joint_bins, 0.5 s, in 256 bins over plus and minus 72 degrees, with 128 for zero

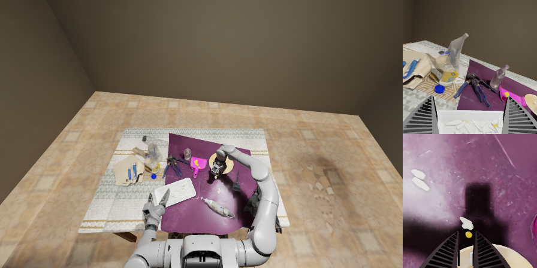R joints 26 -26 -126 -67 11 16 61, 566 -150 23, 0 1 -100, 60 80 0, 24. L joints 141 -18 -9 -167 -17 30 -11, 357 260 183, 93 0 -36, 13 -94 32, 119. Camera -61 26 1289, 64 -3 -77, -1 -100 3

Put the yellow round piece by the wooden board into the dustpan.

130 130 123 128 131 129 126 52 128 128 128 128 128 128 128 252
